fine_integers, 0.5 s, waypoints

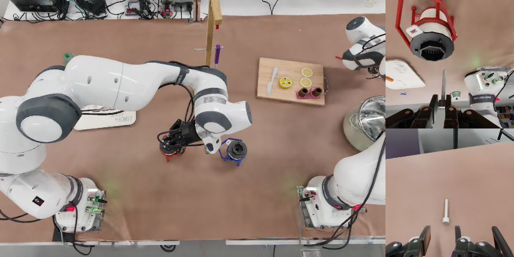R 597 -887 60, -15 -69 -70, -98 22 0, 36. L 173 135 215, -4 77 -64, -100 0 6, 12. Camera -92 24 1045, 36 1 -93, 0 -100 -1
59684,-88663,6038,15326,-19091,6390,3597,17269,13537,21476,-16938,17395,8531,1179

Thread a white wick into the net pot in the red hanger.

59684,-88662,6037,15368,-19168,6344,3586,18705,12502,20214,-16978,16750,8215,23
